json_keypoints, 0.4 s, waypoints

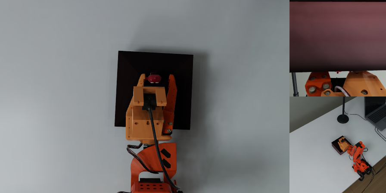R 223 -1 71, 98 2 -19, -2 100 1, 35. Camera 189 26 477, 3 -3 -100, 3 -100 3
{"arm": {"points": [104.9, -3.2, 94.1, 223.3, -28.1, 71.3, 222.2, 27.0, 71.7]}}

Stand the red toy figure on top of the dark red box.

{"arm": {"points": [101.2, -1.7, 112.5, 218.4, -27.4, 84.6, 217.4, 28.3, 84.8]}}
